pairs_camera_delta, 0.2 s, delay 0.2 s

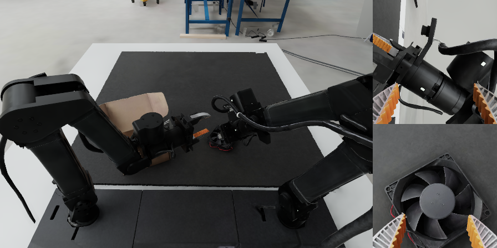R 154 37 749, -21 22 95, 92 -29 26, 55. L 58 1 614, 85 -36 38, 1 -72 -70, 61. Camera 626, -1 -70 -71

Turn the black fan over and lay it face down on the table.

R: position x=-5 y=-3 z=+15 rotation rx=+0.1 ry=-0.1 rz=+0.0 grip=+1 | L: position x=+0 y=+0 z=+0 rotation rx=-0.1 ry=-0.1 rz=+0.0 grip=-1
